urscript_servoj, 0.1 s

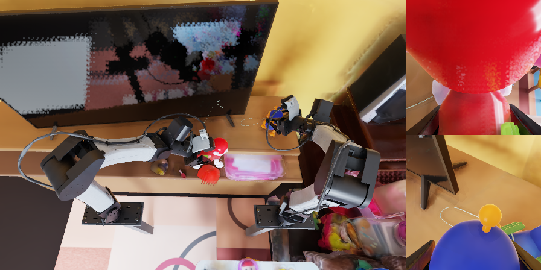R joints -17 87 43 -8 -46 -37, 362 -293 261, 62 56 -55, 63 -77 -8, 58. L joints -47 92 44 1 26 24, 210 -27 227, 9 -74 -66, -99 -14 2, 54. Camera -128 -8 1015, 47 0 -88, 2 -100 1
servoj([-0.2942, 1.5136, 0.7531, -0.1454, -0.8051, -0.6449]) # right
rq_move(105) # right
servoj([-0.8290, 1.6088, 0.7606, 0.0221, 0.4456, 0.4109]) # left
rq_move(115) # left

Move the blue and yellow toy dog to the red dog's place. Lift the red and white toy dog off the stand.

servoj([-0.2948, 1.4606, 0.8208, -0.1988, -0.8129, -0.6532]) # right
rq_move(123) # right
servoj([-0.8076, 1.3869, 0.6309, -0.0502, 0.4977, 0.4525]) # left
rq_move(132) # left
